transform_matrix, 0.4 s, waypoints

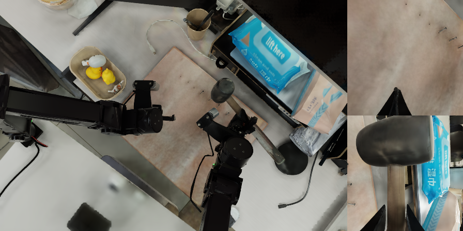R 421 -161 145, 82 27 -51, 56 -12 82, 20. L 298 24 58, 52 -14 -84, 45 -79 42, 1. Camera 180 -122 1022, 14 11 -98, 64 -77 0
right matrix: -0.163 0.555 0.815 0.421 0.955 -0.118 0.271 -0.161 0.247 0.823 -0.511 0.145; gripper: 0.020
left matrix: 0.721 0.452 0.525 0.298 0.599 -0.788 -0.144 0.024 0.348 0.418 -0.839 0.058; gripper: 0.001

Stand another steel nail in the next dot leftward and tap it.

right matrix: -0.163 0.556 0.815 0.421 0.955 -0.118 0.271 -0.161 0.247 0.823 -0.511 0.145; gripper: 0.000
left matrix: 0.701 0.035 0.712 0.344 0.278 -0.933 -0.228 0.030 0.656 0.358 -0.664 0.060; gripper: 0.000
